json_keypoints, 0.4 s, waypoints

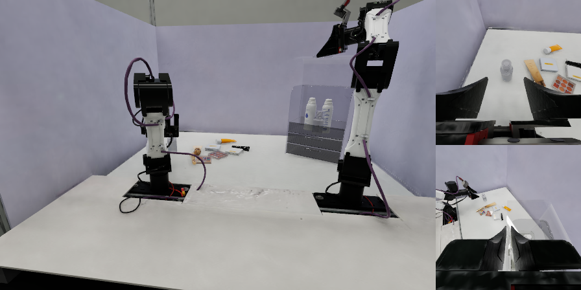R 350 -253 459, 47 87 -16, 88 -47 7, 9. L 311 384 125, 99 7 -15, 7 -100 -1, 86. Camera -674 9 403, 94 13 -32, 14 -99 0
{"right": {"points": [293.6, -356.8, 479.0, 337.4, -246.1, 458.3, 363.3, -259.9, 460.4]}, "left": {"points": [192.4, 375.5, 142.8, 314.5, 331.5, 124.2, 306.9, 436.8, 124.9]}}

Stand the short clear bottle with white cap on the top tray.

{"right": {"points": [293.5, -356.9, 478.8, 341.6, -248.4, 458.4, 359.2, -257.8, 459.8]}, "left": {"points": [184.5, 372.6, 128.2, 305.3, 326.8, 105.0, 298.5, 432.8, 103.8]}}
